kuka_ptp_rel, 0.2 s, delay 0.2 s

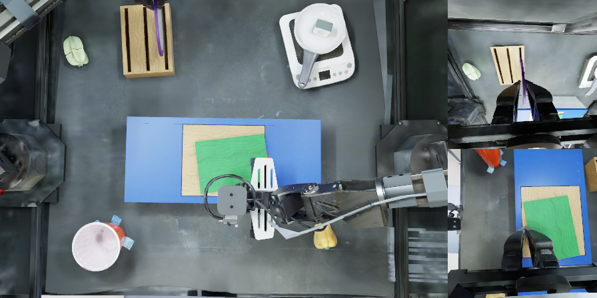R joints 11 1 29 -17 25 26, -68 -28 108, 0 57 -82, 100 0 0, 0. L joints 44 23 -19 0 86 -51, 317 130 161, -1 0 -100, 6 -100 -1, 4. Camera -17 -1 848, 6 -1 -100, 0 -100 1

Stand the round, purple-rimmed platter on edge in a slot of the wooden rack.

L: PTP_REL {A1 -0.06, A2 0.04, A3 0.94, A4 0.01, A5 -1.02, A6 -0.06}
L: GRIP(0.0)
